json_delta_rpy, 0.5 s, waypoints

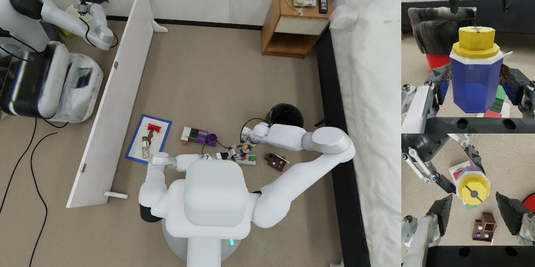R 365 -277 273, -1 1 -100, 92 -39 -1, 56. L 363 -277 207, 35 -93 -7, -94 -35 0, 58. Camera 29 30 1491, 32 1 -95, 5 -100 0

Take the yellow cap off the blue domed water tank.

{"right": {"position": {"x": -0.3, "y": -4.3, "z": -26.8}, "rotation": {"roll": -0.3, "pitch": 0.3, "yaw": -0.1}, "grip": 0.16}, "left": {"position": {"x": 0.9, "y": 0.1, "z": 0.4}, "rotation": {"roll": 0.1, "pitch": 0.0, "yaw": 0.1}, "grip": 0.17}}
